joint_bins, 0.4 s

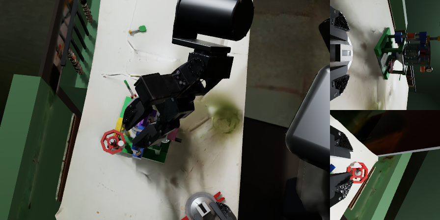R joints 56 -138 -70 -130 -135 21 -41, 418 41 348, 52 49 -70, 68 -73 -1, 25. L joints 156 115 67 -97 17 -51 45, 195 150 35, 74 -62 -26, -64 -77 0, 46. Camera 304 198 1105, 8 -29 -96, -97 -26 0

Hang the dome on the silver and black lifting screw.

128 128 128 128 128 128 128 81 128 128 128 128 128 128 128 50
